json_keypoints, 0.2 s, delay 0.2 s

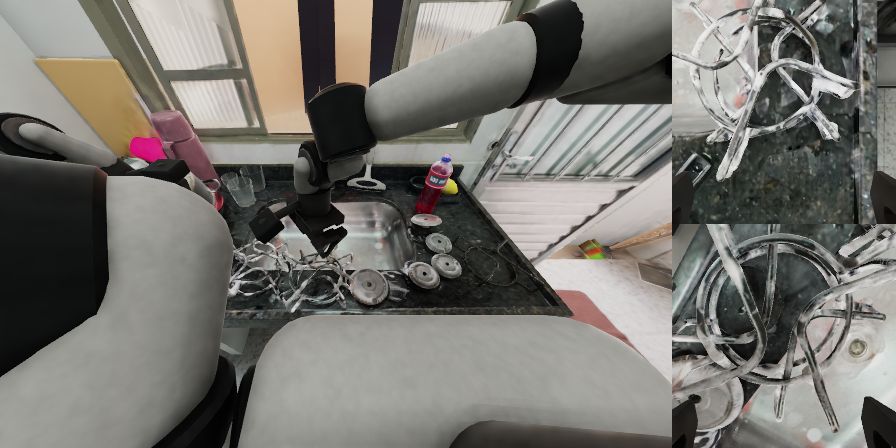R 314 100 179, -5 6 -100, 81 59 0, 77. L 321 354 217, -1 -43 -90, -100 1 0, 80. Base. Camera 64 58 488, 69 -1 -72, 0 -100 1
{"right": {"points": [319.2, 92.7, 298.4, 274.4, 71.0, 178.9, 352.8, 128.2, 178.5]}, "left": {"points": [322.1, 405.5, 325.5, 271.5, 354.5, 217.3, 371.1, 354.0, 216.8]}, "base": [0.0, 0.0, 0.000]}

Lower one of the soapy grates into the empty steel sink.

{"right": {"points": [317.5, 98.7, 298.9, 272.7, 75.9, 179.3, 351.3, 135.3, 179.1]}, "left": {"points": [322.3, 405.5, 325.4, 271.6, 354.5, 217.2, 371.1, 354.0, 216.5]}}
